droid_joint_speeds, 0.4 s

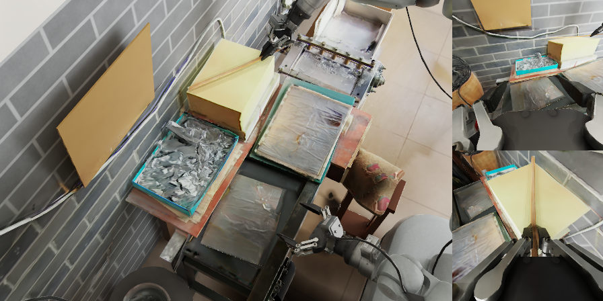R joints 10 48 -45 47 40 -19 -58, 707 -236 208, 36 57 -74, 85 -53 0, 11. L joints 102 -64 -27 -127 -19 8 -8, 414 213 197, 95 -14 -29, -15 -99 -2, 100. Camera 338 692 1301, 24 -45 -86, -88 -48 0

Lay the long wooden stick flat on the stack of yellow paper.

[-0.01, 0.02, -0.01, -0.05, -0.01, 0.04, -0.02, 0.64, 0.00, 0.00, 0.00, 0.00, 0.00, 0.00, 0.00, 0.00]
